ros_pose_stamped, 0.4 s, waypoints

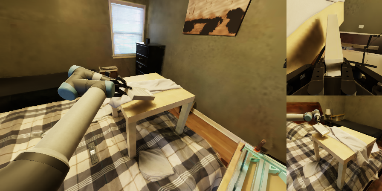R 457 -538 497, -57 -74 -34, -15 -31 94, 25. Camera -2 -247 793, 64 -57 -51, -64 -77 5
pose: {position: {x: 0.4573, y: -0.5383, z: 0.4968}, orientation: {x: 0.784, y: -0.238, z: -0.204, w: 0.537}}
gripper: {position: 0.0247}

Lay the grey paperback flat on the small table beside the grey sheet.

pose: {position: {x: 0.4512, y: -0.5841, z: 0.4555}, orientation: {x: 0.776, y: -0.207, z: -0.261, w: 0.535}}
gripper: {position: 0.0000}
